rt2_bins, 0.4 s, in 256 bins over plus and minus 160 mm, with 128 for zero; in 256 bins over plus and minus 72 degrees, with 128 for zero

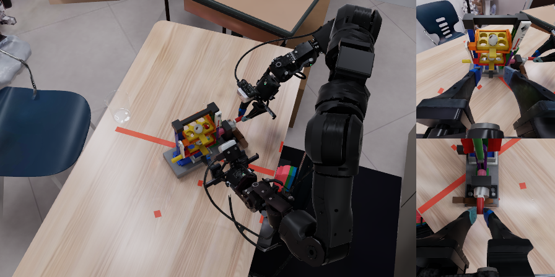R 227 -121 81, 43 49 -76, 77 -64 2, 12. L 251 87 168, 72 -60 -34, -64 -77 0, 39. Camera 99 646 1151, 16 -52 -84, -95 -30 0

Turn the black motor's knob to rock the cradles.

0 128 128 128 128 128 128 255 120 138 125 126 127 127 144
